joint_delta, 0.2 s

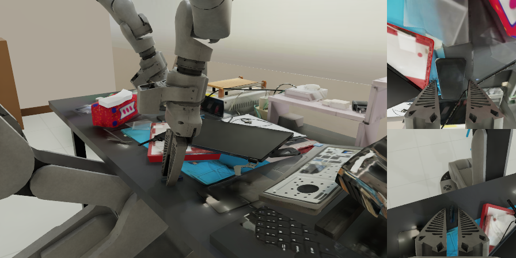R joints -12 -71 -97 -113 -15 31 69, 342 -221 18, -15 11 -98, 26 96 7, 34. L joints -14 39 133 -95 45 -14 -34, 608 168 18, 43 -6 -90, 14 99 0, 94. Camera 36 -763 356, 53 77 -34, 82 -57 0

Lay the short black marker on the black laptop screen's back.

R499500499501499500499470 L500500500500500500500501
